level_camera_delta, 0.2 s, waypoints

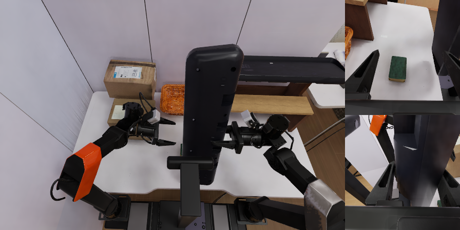R 137 563 283, -100 1 3, 3 29 96, 53. L -1 672 353, 96 27 -2, 2 -14 -99, 93. Camera 901, 0 84 55, 100 1 0

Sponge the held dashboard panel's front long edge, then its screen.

R477492515514500502460 L460412471497499475501
